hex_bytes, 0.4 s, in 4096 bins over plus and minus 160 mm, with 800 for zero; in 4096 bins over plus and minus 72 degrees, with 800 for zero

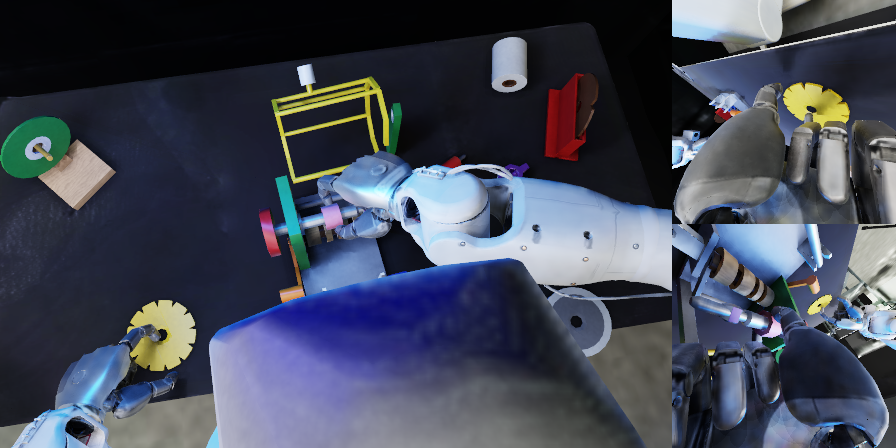R 1 691 196, -33 94 -12, 35 0 -94, 32, tips -48 -74 201, -46 -117 202, -26 -75 100, -5 -78 94, 13 -85 83. L -284 787 -20, 39 91 11, -56 13 82, 59, tips -50 63 199, -50 133 200, -25 76 99, -4 78 94, 15 84 84. Camera 814, 0 97 26, 100 0 0

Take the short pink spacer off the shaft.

B178596DC800800800FFF8008008008008008008008008008008008008008008008188088438048027FF5B2800800800800800800800800800800800800800800800
